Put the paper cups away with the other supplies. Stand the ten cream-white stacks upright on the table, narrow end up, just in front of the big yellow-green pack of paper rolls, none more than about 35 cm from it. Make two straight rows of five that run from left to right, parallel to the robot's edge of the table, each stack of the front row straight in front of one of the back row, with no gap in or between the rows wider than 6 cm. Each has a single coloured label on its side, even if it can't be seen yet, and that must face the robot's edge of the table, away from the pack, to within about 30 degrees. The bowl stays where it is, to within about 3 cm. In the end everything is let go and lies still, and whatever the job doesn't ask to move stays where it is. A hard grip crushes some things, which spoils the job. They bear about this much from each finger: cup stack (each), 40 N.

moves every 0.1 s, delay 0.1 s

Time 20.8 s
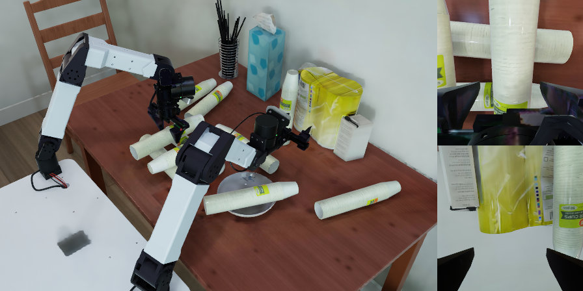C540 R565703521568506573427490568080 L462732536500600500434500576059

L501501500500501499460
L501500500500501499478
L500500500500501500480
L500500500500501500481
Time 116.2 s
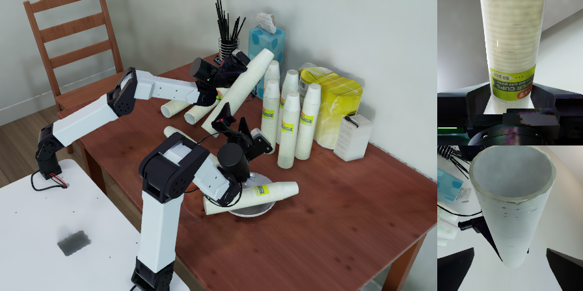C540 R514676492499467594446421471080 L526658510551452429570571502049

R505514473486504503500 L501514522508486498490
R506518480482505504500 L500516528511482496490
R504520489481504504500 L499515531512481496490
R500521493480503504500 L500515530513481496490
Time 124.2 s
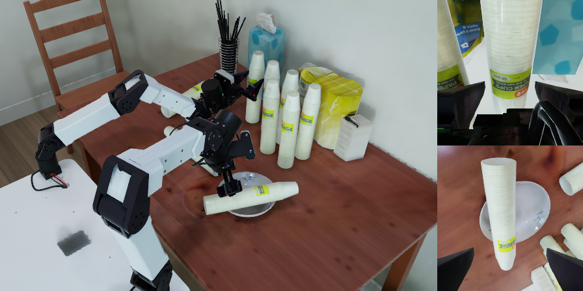C540 R514708463524591533480471594080 L534703584574476563435500576068

R518519511484495511500 L472498479
R515515510486495510500 L469492494497499502500
R513512508487496509500 L468489510495498504500
R510509506489496508500 L472490516494497505500
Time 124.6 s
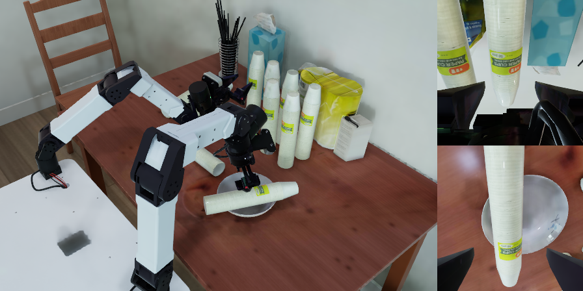C540 R522713468512598517478486597080 L523700580574480564435500576068

R508511504490497508500 L475494522493497506505
R508512503490497507500 L478498524491498507505
R508513503490497507500 L480497525491498507500
R505514500492498505500 L481497526492498507505
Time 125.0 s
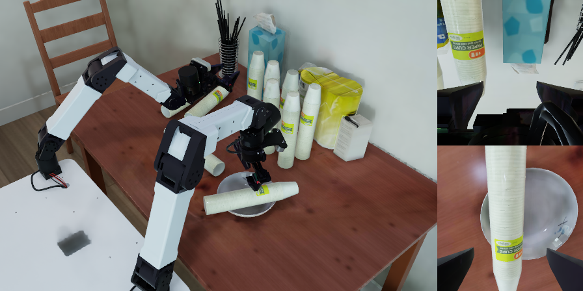C540 R527717471504600506475495597080 L512695591571491570430502571072

R501515497494498504500 L481498526492499507505
R500513498496499503500 L481498526492499507500
R500508499498499502500 L481497526492499507500
R500504499 L484497524493500506500
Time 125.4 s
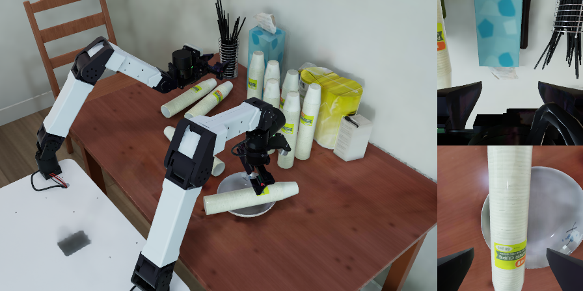C540 R528722471501600501474499597080 L504693602569503573427502569077

R499501499 L486495521494500505500
R498501499 L490496515496500503500
R498502498 L493497511496500503500
R498502499 L494497509497501502500
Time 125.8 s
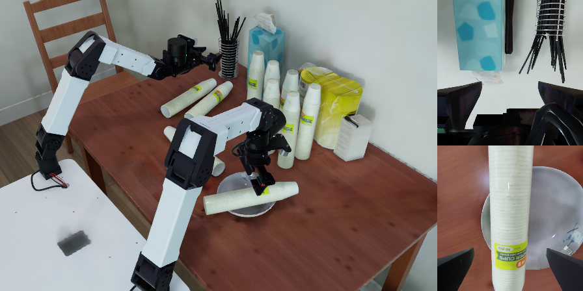C540 R528722471501600501474499597080 L499692610567511574426502567077

R499501499 L494496508497501501500
L496496507498500501500
L497497505
L497497505498501501500
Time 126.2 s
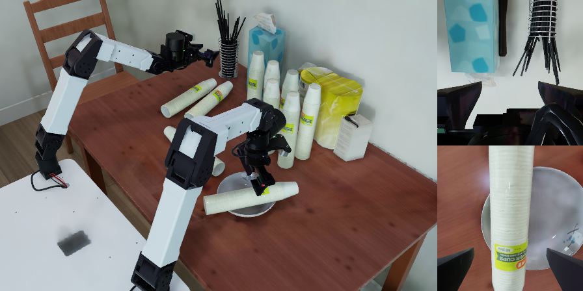C540 R528722471501600501474499597080 L496691613566514574425502566077

L497496505
L497496504498500500500
L499497503
L500497501
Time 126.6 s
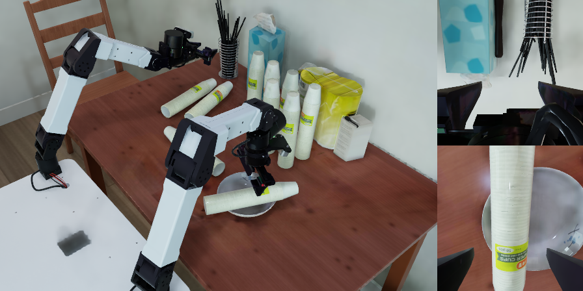C540 R528722471501600501474499597080 L494690615565516574425502566077

L501497500
L501498499
L501498499
L502498499
L501498499
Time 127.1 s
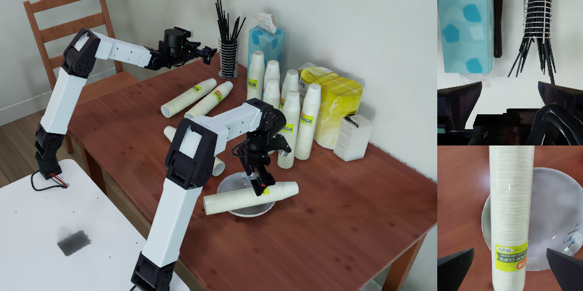C540 R528722471501600501474499597080 L494690615565516574425503566077

L501499500
hold
hold
hold
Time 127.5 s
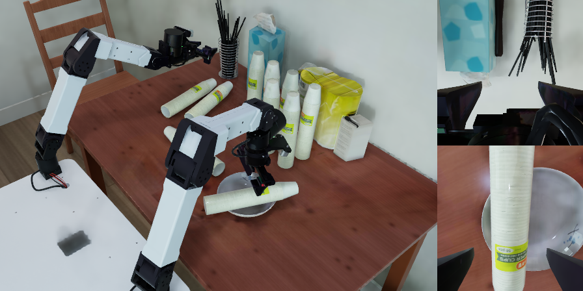C540 R527723470500600501474499597080 L494690615566516574425503566077

hold
R500511500
R500520500
R501517501
R502513503
R501513502
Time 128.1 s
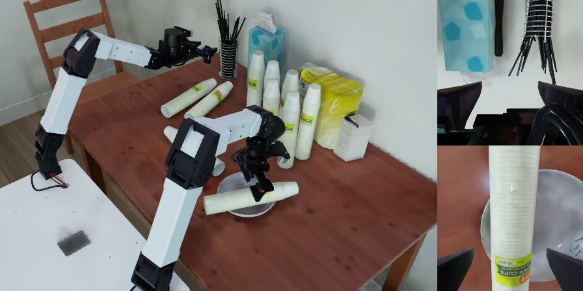C540 R527729470500600500474500597080 L494690615566516574425503566077

R501514501
R501511502
R501508502
R501507501
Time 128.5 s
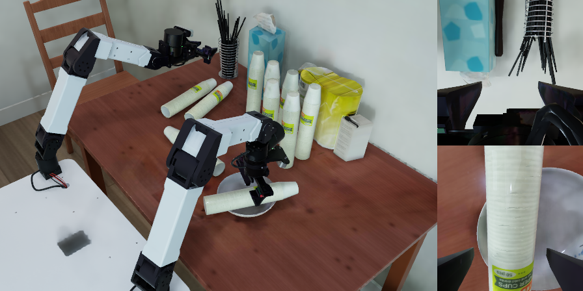C540 R527732470500600500474500597080 L494690615566516574425503566077

R500508501
R500508501
R501509501
R501506501
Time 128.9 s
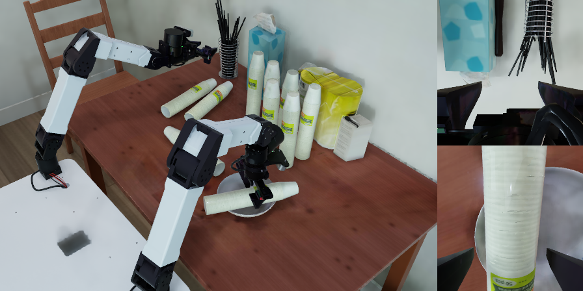C540 R527735470500600500474500597080 L494690615566516574425503566077

R501503501500500500460
R500501501500500500460
R500500501500500500462
R501500500500500499479
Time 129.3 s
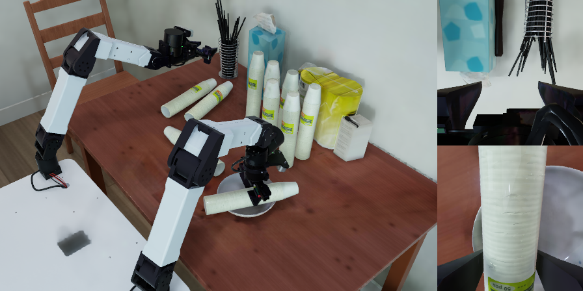C540 R527736471500600500474500597047 L494690615566516574425503566077

R501500500500500499483
R501500500500500499483
R500500500500500500483
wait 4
R500490500
R500480500
R499467506500499496490
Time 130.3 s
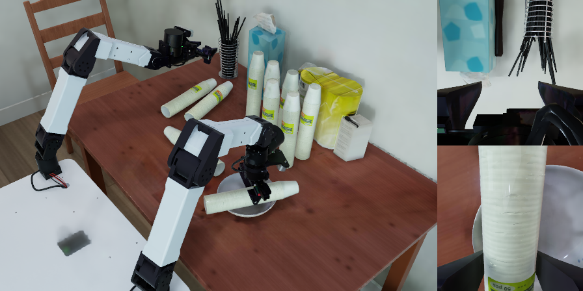C540 R528733471500600501474499597046 L494690615566516574425503566077

R497459512500498494490
R496472509500498496490
R498490501
R500499497
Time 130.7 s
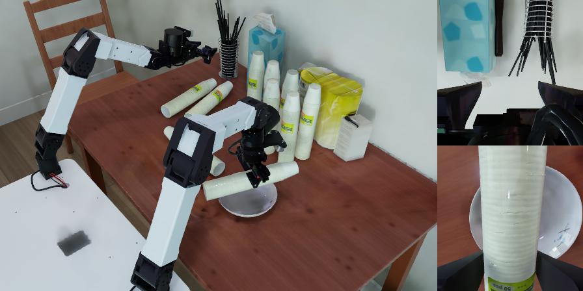C540 R527723474505600501471500596046 L494690615566516574425503566077

hold
hold
hold
hold
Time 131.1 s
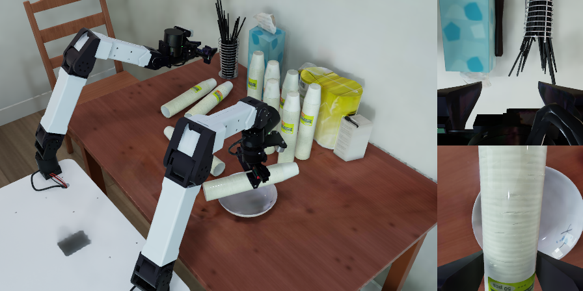C540 R527723474505600501471501596046 L494690615566516574425503566077

hold
hold
R499495511500498492490
R497490524500495485490
R496486532502493481490
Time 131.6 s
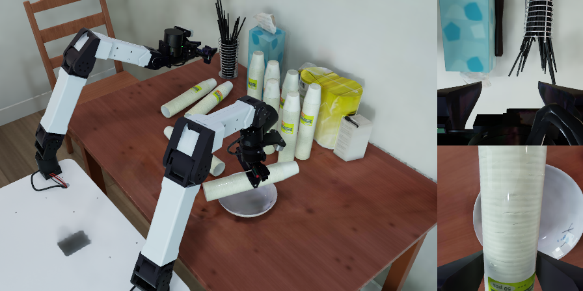C540 R525721479516599500467505594046 L494690615566516574425503566077

R497485531504493481490
R500484526504493480490
R499482525505492480490
R498482524505492480490
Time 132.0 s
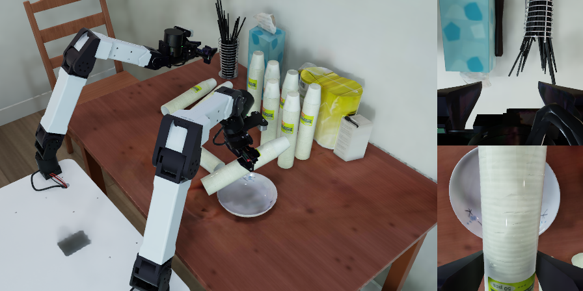C540 R524717488536593506460509591046 L494690615566516574425503566077

R498481523506492480490
R498481522506491480490
R498479522506491480490
R498478523507491480490
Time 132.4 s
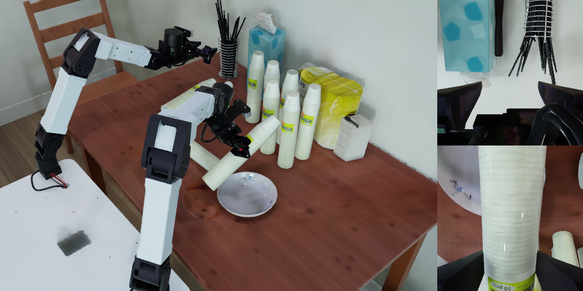C540 R521710497557580518452515586046 L494690615566516574425503566077

R498477523508492480490
R498476529509492481490
R498476534510491481490
R499480539511492485490
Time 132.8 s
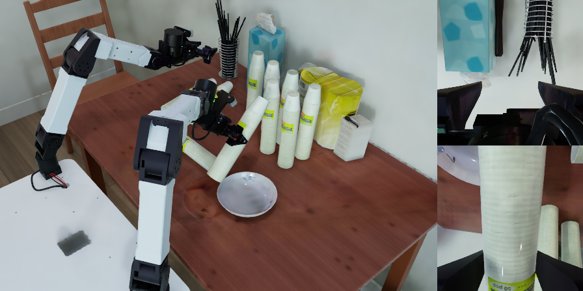C540 R520704507570563533445518582046 L494690615566516574425503566077

R500484541511493490490
R501487541511493492490
R502490542511493494490
R502491544511493496490
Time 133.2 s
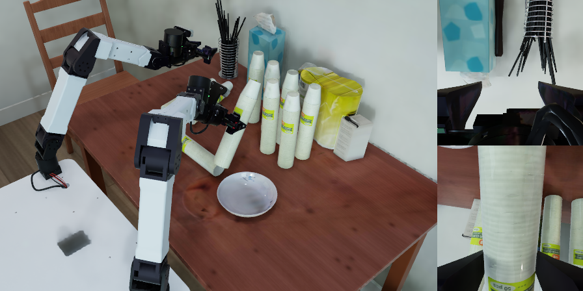C540 R521702522572553545441514579046 L494690615566516574425503566077

R502493544510492497490
R500494528507494498490
R501495528508494498490
R503495536509494498490
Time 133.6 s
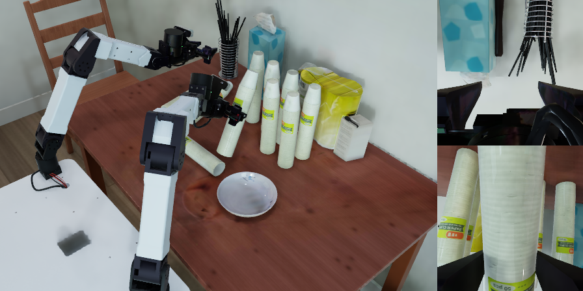C540 R521702531570548552436510576046 L494690615566516574425503566077

R503497543511492498490
R502498543511491497490
R502497543512491496490
R502496543512491495490
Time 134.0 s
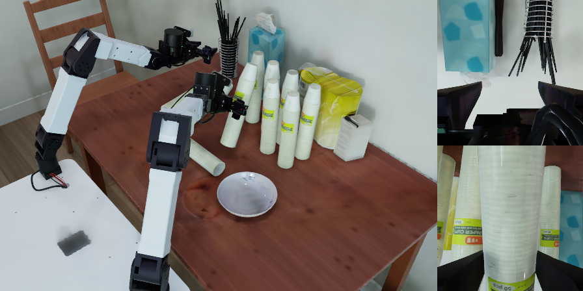C540 R523704546566541563430504571046 L494690615566516574425503566077

R501497543513491494490
R500497543514491493490
R499497538513491493490
R498499537514491491490
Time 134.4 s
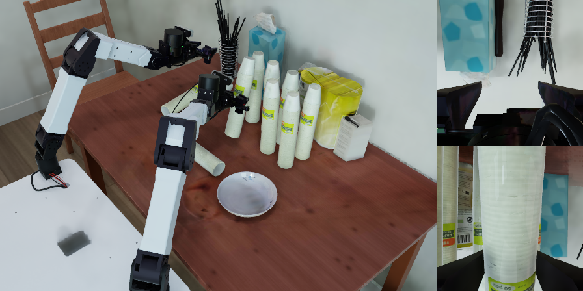C540 R523706561562528574424500564046 L494690615566516574425503566077

R497499536516491490490
R496499527513493492490
R496502518510494493490
R496501514510495493490
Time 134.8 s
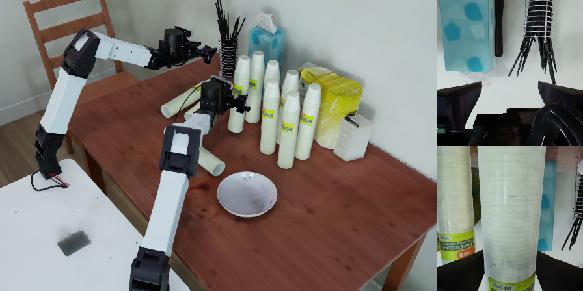C540 R523710571558512580419499559046 L494690615566516574425503566077

R496503513510495493490
R495504511508495494490
R496498507506496496490
R497496504505497497490
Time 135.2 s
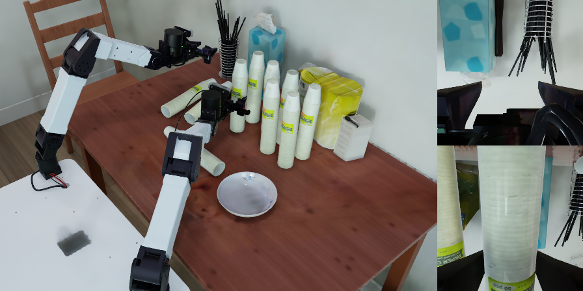C540 R523714574556503583417500556046 L494690615566516574425503566077

R498499503504498498490
R498502502503498498490
R497504502502498499490
R497506502
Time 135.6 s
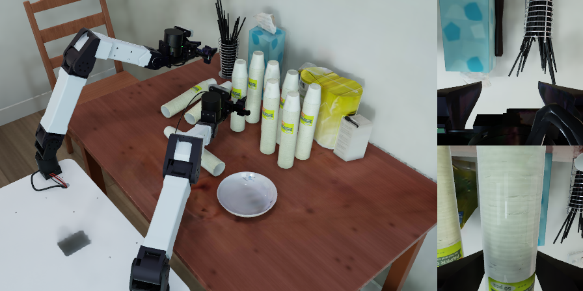C540 R523714575556501583417499556046 L494690615566516574425503566077

R497508502
R497507502
R497507502
R497507502
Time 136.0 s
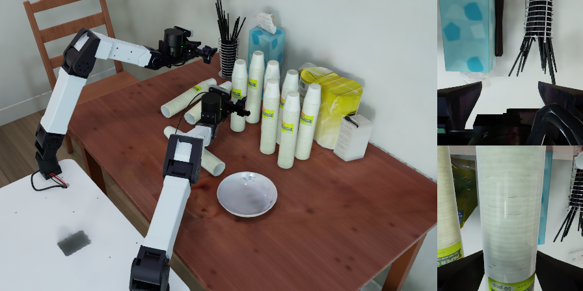C540 R523714575556500583417499556046 L494690615566516574425503566077

R497507502
R497507502
R497507502
R497507502
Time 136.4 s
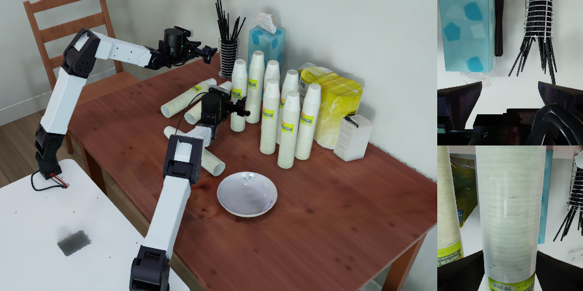C540 R523714575556499583417499556046 L494690615566516574425503566077

R497506501
R498506501
R497506501
R497505501
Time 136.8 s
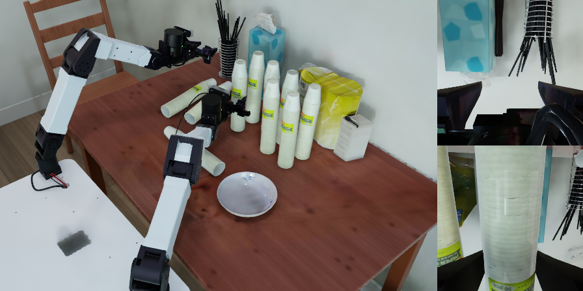C540 R523714575555498583416499555046 L494690615566516574425503566077

R498505501
R498505501
R498504501
R498504501
R498504501
R498504501
R498504501499500500535
R498504501499500500535
R502499499501501499525
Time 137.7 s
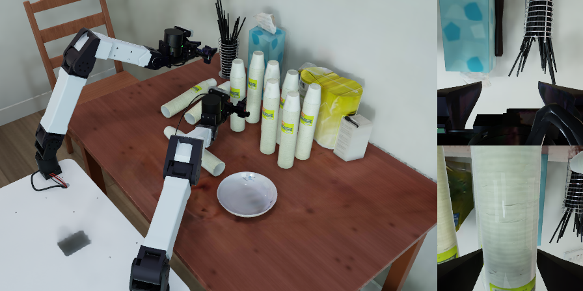C540 R520721576552505585415501552074 L494690615566516574425503566077

R508479497506503498507
R509476497507503498500
R505482498504502498500
R502490499502502499500
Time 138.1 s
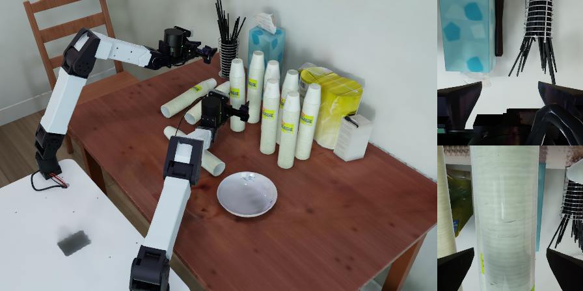C540 R521717575553501585415500553080 L494690615566516574425503566077

R501496499
hold
hold
hold
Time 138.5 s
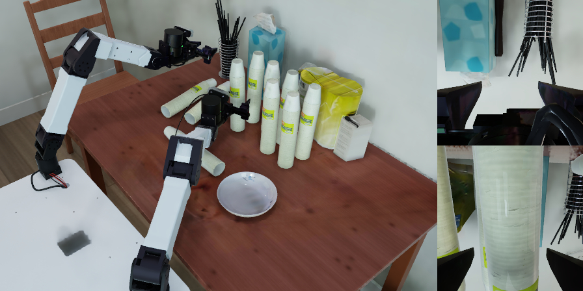C540 R521717574554501584416500554080 L494690615566516574425503566077

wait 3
R494499491
R488499483
R480494478499498499500
R476493475497497498500
R481494481497498498500
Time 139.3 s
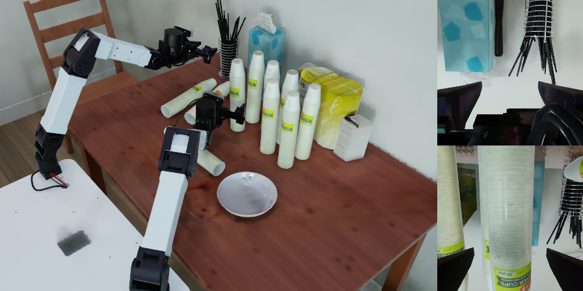C540 R514716566553504585415503553080 L494690615566516574425503566077

R482499491491496498500
R481506496484495497500
R480509500480493496500
R479511502478491496500
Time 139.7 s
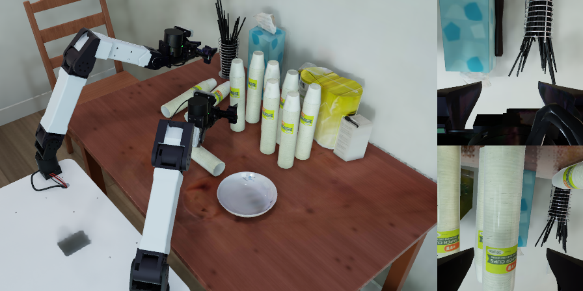C540 R507716564548517586412516546080 L494690615566516574425503566077

R481512501478489497500
R483510498479489497500
R484510495479489497500
R484510493479488498500
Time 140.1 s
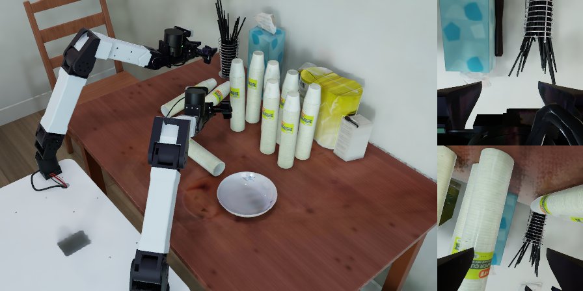C540 R502719563540536585409528531080 L494690615566516574425503566077

R485509490480487499500
R487509487481486499500
R488509484481486499500
R489509482481486500500
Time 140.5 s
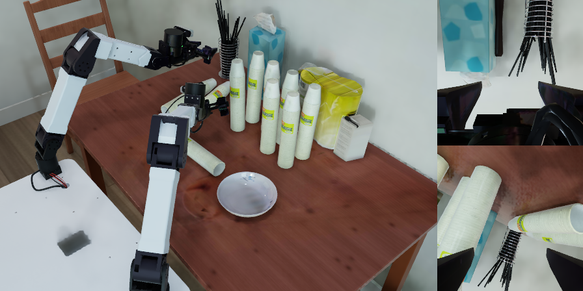C540 R497721558525557578407535505080 L494690615566516574425503566077

R487508482481485500500
R486509482481485500500
R485510480481485500500
R485514479481485500500
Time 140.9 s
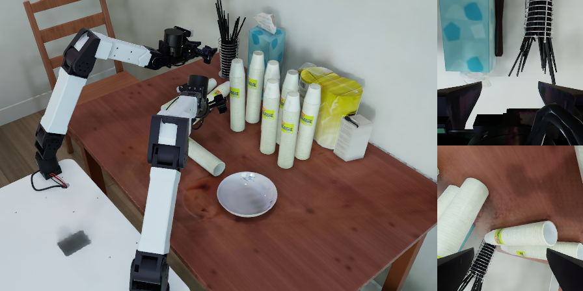C540 R493721553515571569408535483080 L494690615566516574425503566077

R484516477480485500500
R484514475480485499500
R482513472480485499500
R481512471481485499500
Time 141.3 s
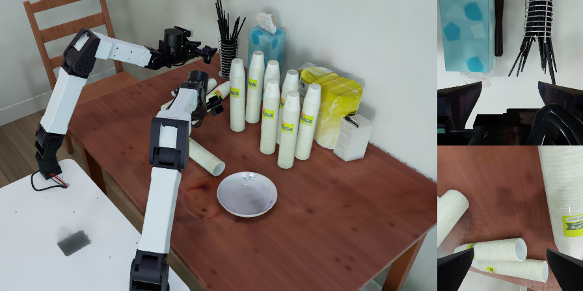C540 R488724545506585553414532460080 L494690615566516574425503566077

R486510479487490501500
R489510481489491501500
R490510483490491501500
R489509483490491501500
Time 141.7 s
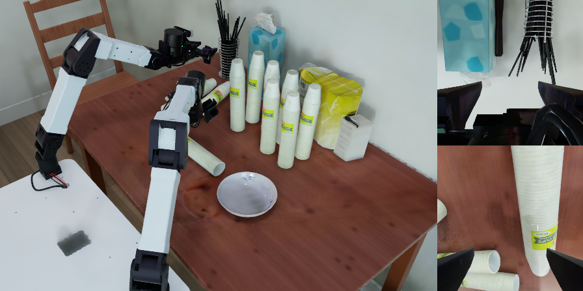C540 R485726538502591540420526445080 L494690615566516574425503566077

R489508485491493501500
R492509489493495502500
R494511492495496502500
R495511494496497502500
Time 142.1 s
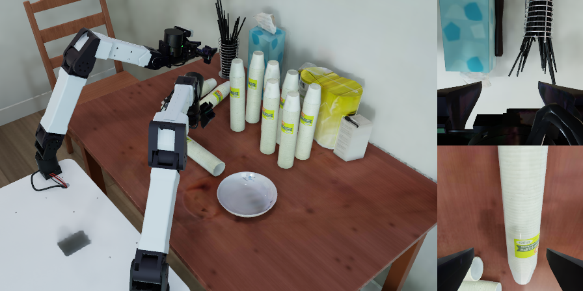C540 R482729534500594533425522438080 L494690615566516574425503566077

R495511495496497502500
R495510496497497502500
R495510495496498502500
R495507497498499502500
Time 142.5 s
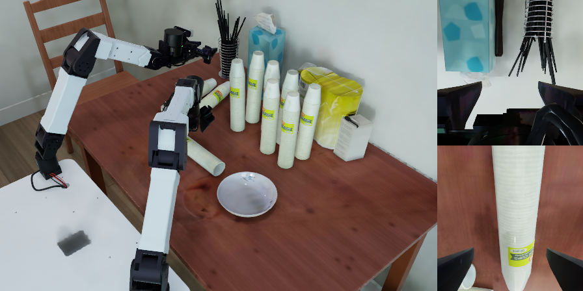C540 R482731534500595531426521436080 L494690615566516574425503566077

R496504497
R496502498
R497499499
R497499499
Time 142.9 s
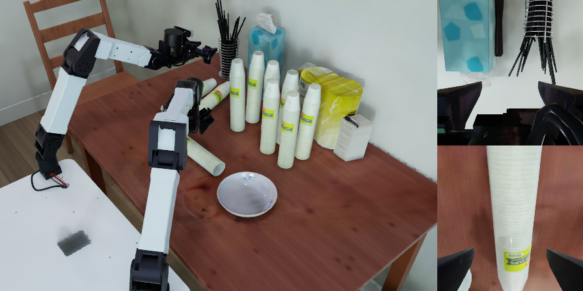C540 R482733533500595530426520435080 L494690615566516574425503566077

R497500499
R497500499
R498500499
hold
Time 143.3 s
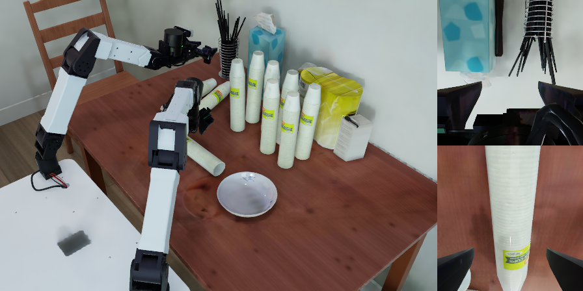C540 R481732533498595530426519435080 L494690615566516574425503566077

hold
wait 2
R501511502
R501519505
R501518505
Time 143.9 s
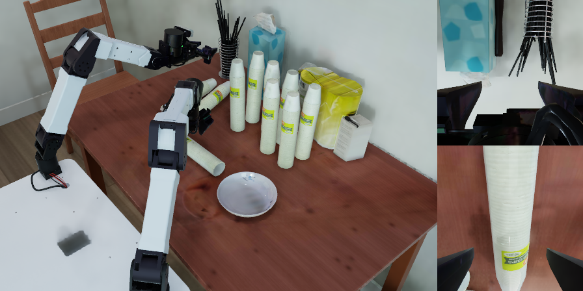C540 R481735534498596529426519435080 L494690615566516574425503566077

R501516504
R501515504
R502515505
R502514504
